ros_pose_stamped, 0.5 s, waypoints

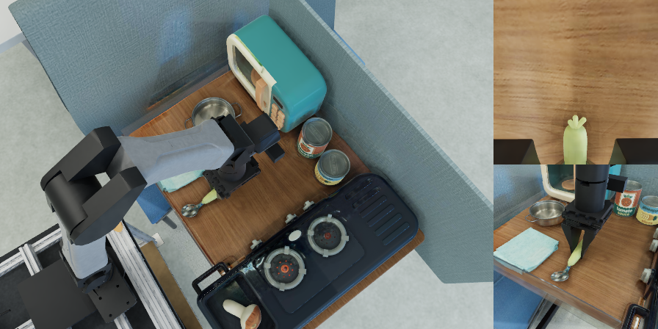R 293 -4 18, -1 0 -100, 2 -100 0, 18. Camera 226 -214 889, 17 24 -95, 81 -59 0
pose: {position: {x: 0.2928, y: -0.0036, z: 0.0176}, orientation: {x: -1.000, y: -0.008, z: 0.007, w: 0.001}}
gripper: {position: 0.0180}

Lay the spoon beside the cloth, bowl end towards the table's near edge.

pose: {position: {x: 0.2901, y: -0.0057, z: 0.0156}, orientation: {x: -1.000, y: -0.002, z: 0.008, w: 0.001}}
gripper: {position: 0.0395}
